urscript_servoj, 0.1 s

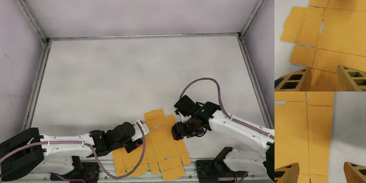R joints 42 70 39 -52 -7 26, 135 -156 56, 1 18 -98, 27 -95 -17, 55. L joints -67 71 21 5 -7 0, 137 29 51, 38 -60 -70, -88 -46 -8, 31. Camera -141 21 943, 49 2 -87, -1 -100 -3
servoj([0.7364, 1.2134, 0.6809, -0.9031, -0.1256, 0.4559]) # right
rq_move(104) # right
servoj([-1.1688, 1.2380, 0.3727, 0.0800, -0.1245, 0.0027]) # left
rq_move(171) # left

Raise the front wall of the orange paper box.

servoj([0.7433, 1.2187, 0.6993, -0.9643, -0.1470, 0.4753]) # right
rq_move(107) # right
servoj([-1.2322, 1.3264, 0.4611, 0.0848, -0.0556, -0.0003]) # left
rq_move(175) # left
